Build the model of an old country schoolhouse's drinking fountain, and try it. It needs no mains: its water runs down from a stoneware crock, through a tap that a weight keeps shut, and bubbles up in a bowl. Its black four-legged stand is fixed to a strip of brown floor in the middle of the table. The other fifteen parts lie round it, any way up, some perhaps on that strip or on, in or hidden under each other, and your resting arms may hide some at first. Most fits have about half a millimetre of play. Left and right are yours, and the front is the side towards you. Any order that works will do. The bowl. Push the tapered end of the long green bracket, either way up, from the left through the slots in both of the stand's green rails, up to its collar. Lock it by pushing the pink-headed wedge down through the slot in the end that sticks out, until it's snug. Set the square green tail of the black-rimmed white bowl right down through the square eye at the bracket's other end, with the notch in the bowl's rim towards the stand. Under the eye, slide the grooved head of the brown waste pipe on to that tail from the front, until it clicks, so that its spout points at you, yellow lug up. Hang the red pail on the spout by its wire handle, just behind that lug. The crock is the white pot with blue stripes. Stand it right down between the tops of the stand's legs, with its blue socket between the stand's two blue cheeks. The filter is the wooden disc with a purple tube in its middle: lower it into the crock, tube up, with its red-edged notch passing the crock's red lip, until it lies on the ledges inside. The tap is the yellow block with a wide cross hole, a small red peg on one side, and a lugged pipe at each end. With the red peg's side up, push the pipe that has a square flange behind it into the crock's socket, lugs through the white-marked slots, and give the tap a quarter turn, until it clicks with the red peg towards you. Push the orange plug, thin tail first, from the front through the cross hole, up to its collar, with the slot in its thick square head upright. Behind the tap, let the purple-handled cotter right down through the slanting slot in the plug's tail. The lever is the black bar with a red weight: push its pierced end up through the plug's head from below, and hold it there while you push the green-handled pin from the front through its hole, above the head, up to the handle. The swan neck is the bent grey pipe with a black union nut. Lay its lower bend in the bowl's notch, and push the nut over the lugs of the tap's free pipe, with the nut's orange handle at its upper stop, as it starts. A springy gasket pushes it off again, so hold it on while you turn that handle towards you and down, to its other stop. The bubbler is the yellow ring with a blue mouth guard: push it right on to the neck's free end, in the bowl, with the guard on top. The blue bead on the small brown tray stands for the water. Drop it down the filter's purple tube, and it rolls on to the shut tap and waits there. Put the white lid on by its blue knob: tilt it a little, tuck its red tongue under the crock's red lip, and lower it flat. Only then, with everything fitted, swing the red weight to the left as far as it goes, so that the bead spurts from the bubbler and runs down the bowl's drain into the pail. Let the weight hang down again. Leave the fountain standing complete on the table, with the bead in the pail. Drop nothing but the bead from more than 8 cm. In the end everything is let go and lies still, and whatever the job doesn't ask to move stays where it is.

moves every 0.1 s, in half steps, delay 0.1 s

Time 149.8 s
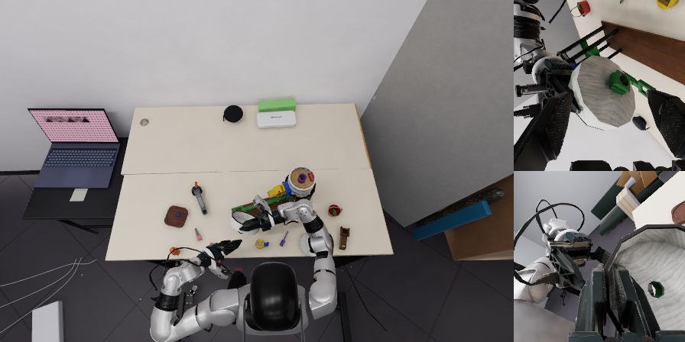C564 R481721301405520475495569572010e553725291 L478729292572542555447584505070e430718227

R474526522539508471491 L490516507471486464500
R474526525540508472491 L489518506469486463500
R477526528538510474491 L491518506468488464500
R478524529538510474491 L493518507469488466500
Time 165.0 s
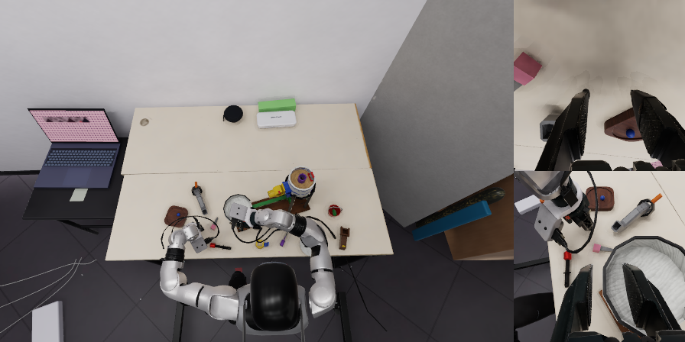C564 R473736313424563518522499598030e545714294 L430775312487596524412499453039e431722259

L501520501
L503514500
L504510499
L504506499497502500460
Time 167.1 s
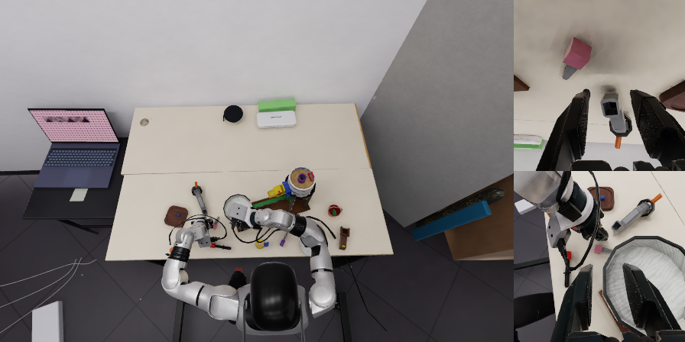C564 R473736313424563518522499598030e545714294 L443770322499589546400503492039e431722259

L530486505510546504500
L527488499507544504500
L517494497504530504500
L513498493501524504500
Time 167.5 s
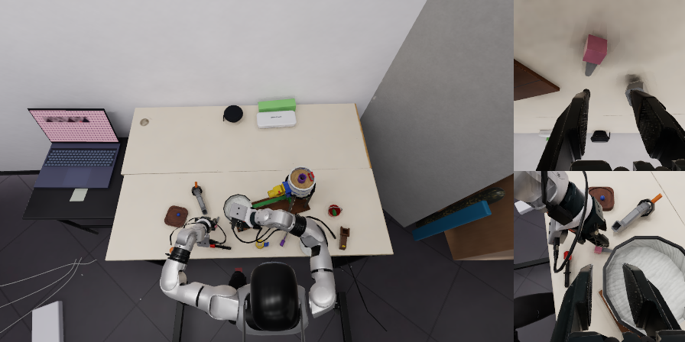C564 R473736313424563518522499598030e545714294 L448768322509586549401501517039e431720259

L511498492500522503500
L513496490499524504500
L511498492499520504500
L509498492499518504500
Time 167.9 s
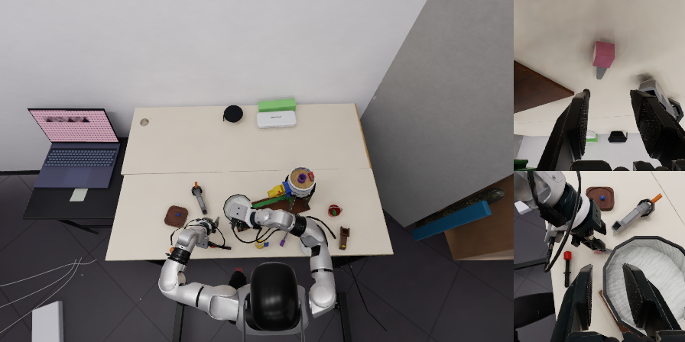C564 R473736313424563518522499598030e545714294 L451768320515587547404500529039e430719258

L507498490497518503500
L506498494499514501500
L501498499501506501500e497486500
Le499488499
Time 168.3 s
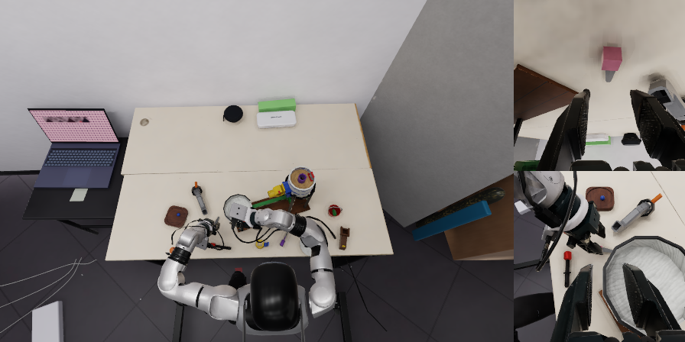C564 R473736313424563518522499598030e545714294 L452768318517588544407500537039e430718258

L500496503
L504498501
L503496503
L500496503
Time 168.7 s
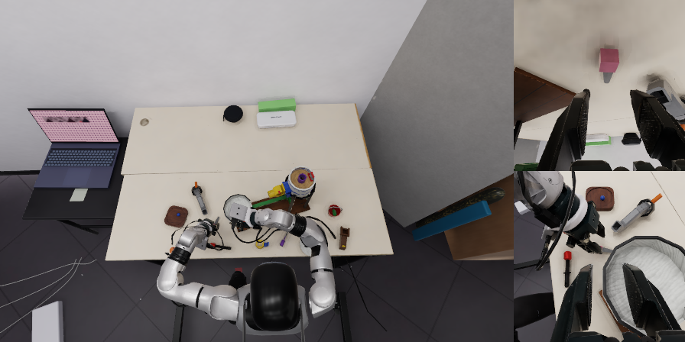C564 R473736313424563518522499598030e545714294 L452768319517588545407499537039e430717258

L500496503
hold
hold
hold
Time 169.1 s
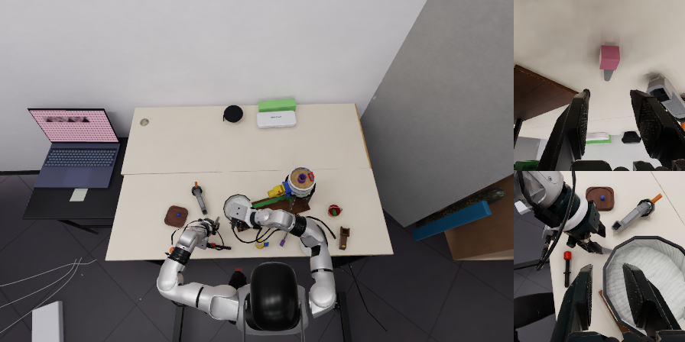C564 R473736313424563518522499598030e545714294 L452768319517587546407499537039e430717259

hold
L501514510
L504526518501500499500
L503528517
L497528514501500501500
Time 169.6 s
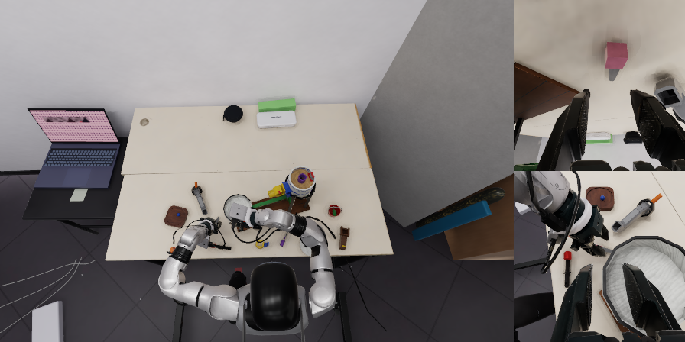C564 R473736313424563518522499598030e545714294 L453770321519587546407500537039e431718260

L500524514e504500510
L501524513e504498513
L501522507501500501500
L501524501
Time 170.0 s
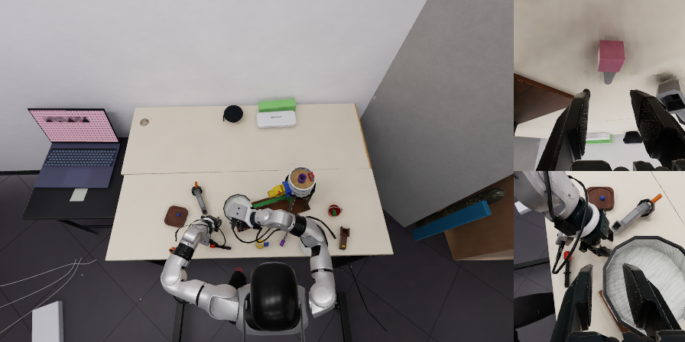C564 R473736313424563518522499598030e545714294 L453773323518586547407499538039e432719262

L504520507
L501522507
L500518508e504494513
L500512506e501490510
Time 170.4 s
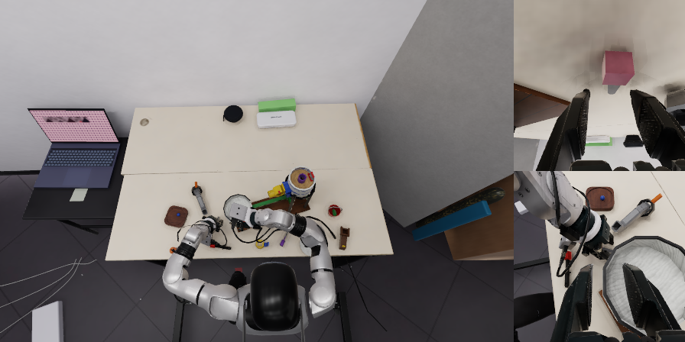C564 R473736313424563518522499598030e545714294 L454776325518586548407499538039e432720263

L499510499
L499512493
L499506496
L497504497
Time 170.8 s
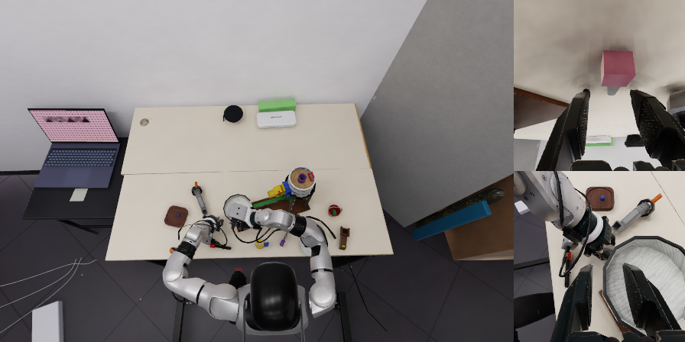C564 R473736313424563518522499598030e545714294 L454777325519586548408499538039e433719264

L499504499
hold
hold
hold
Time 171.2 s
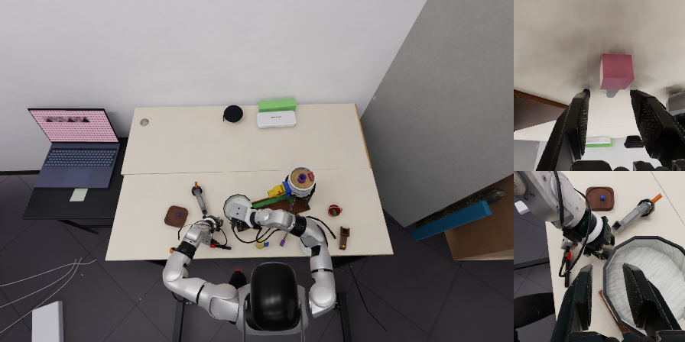C564 R473736313424563518522499598030e545714294 L454777325518586547407499538039e433719264

hold
L500502500
L500504500
L500504500500500500461
L500504500500500500461
L500502500500500500475
L500502500500500500491
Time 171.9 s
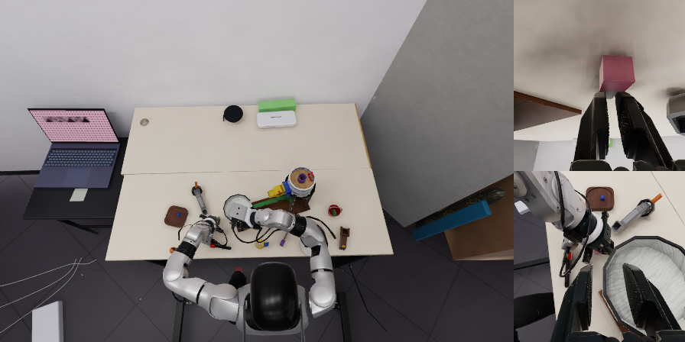C564 R473736313424563518522499598030e545714294 L454777325518586548407499537009e433720264

L499502499500500500491
L499502499500500500491
hold
hold
hold
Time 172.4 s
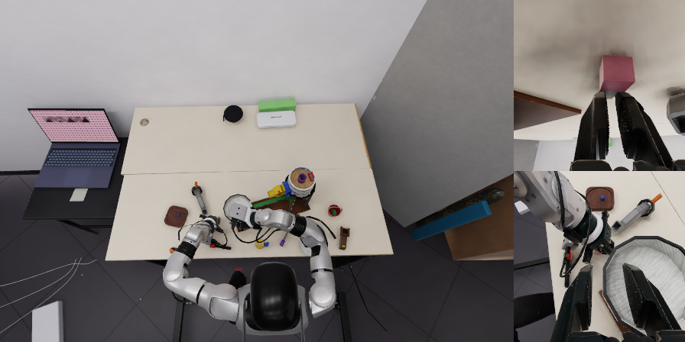C564 R473736313424563518522499598030e546714294 L454777325519586548407499537009e433719264

hold
R509498497506496500515 L500482497
R518496496510490502515 L500462497
R534496492518482502509 L504450496499498499491
R544498491523476500500 L517446497503498494491
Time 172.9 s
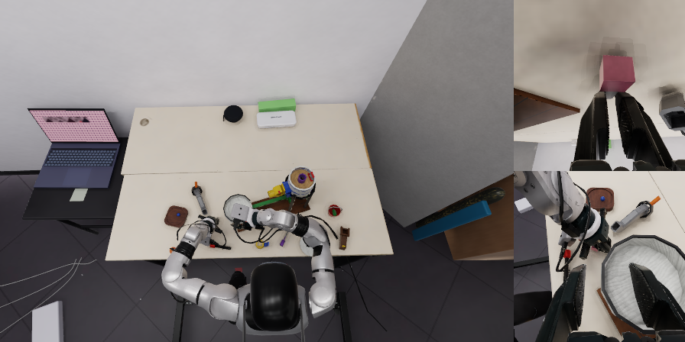C564 R477735313423562517518494598044e550714293 L453774324517587547407499537009e432717262

R551498489528472500500 L530458473502490487491
R551500486530468499500 L541464457500484480491
R552500485533468499500 L547466443496476473491
R551500484533466499500 L550462443496474470491
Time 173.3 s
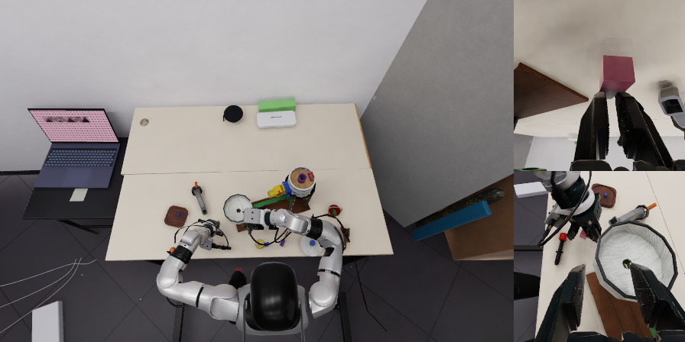C564 R487734312421559515502478597044e562713291 L457770316520587546404507528009e430713258

R548500481531468498500 L549462447495470469491
R548498481530468499500 L553462451493470467491
R545500481528470497500 L557464464493468465491
R545500484527472499500 L555468471493468465491
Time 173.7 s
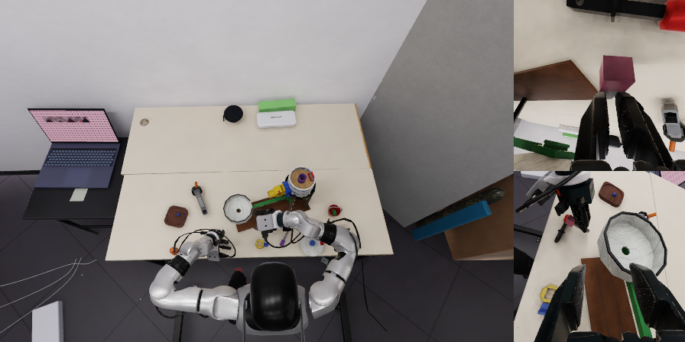C564 R497734310419558511485461591044e572712285 L463765306525586545403524509009e428707251

R543502483525472497500 L554472484493468465491
R543502486524474496500 L550476491495468466491
R540500486524476496500 L547478496495468466491
R541502488524478496500 L544480499493468467491
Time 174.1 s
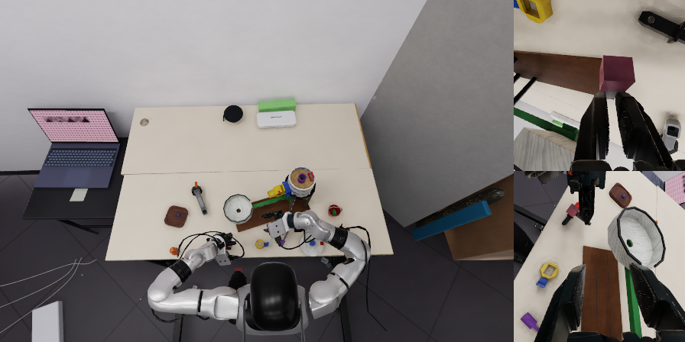C564 R505734307419559507469448580044e580712279 L473761304534581548411545487009e428706250

R538504488521480496500 L542480500492470466491
R535504490518482496500 L544482499488472465491
R534504492518484496500 L544484499485474464491
R537506495516486496500 L548484501483476463491
